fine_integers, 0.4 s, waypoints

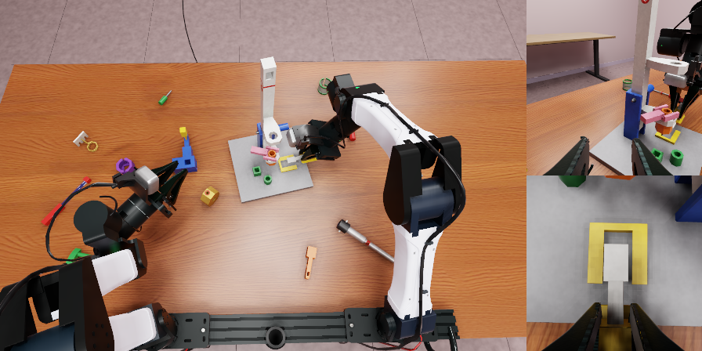R 417 -89 51, -11 52 -85, 98 21 0, 18. L 320 206 190, 75 -66 -1, -66 -75 1, 27. Camera 58 35 795, 37 -1 -93, -2 -100 1
41681,-8866,5097,-16793,-20748,-4862,1826,31990,20626,19012,18067,-6741,17917,2689

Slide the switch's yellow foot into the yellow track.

41738,-8539,4319,-16886,-20642,-4729,0,31990,20626,18983,18069,-6737,17912,2631
